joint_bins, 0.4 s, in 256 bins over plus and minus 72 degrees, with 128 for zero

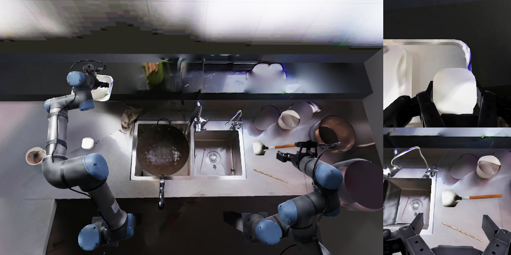R joints -73 -54 -113 -77 82 15, 371 -517 413, 47 0 -88, -2 -100 -1, 88. L joints -76 -130 -63 -54 83 17, 863 494 198, 40 -4 -91, -9 -100 0, 61. Camera 169 -23 1413, 32 -4 -95, -2 -100 3

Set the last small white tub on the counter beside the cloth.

128 128 128 128 128 128 255 126 151 89 144 130 123 60
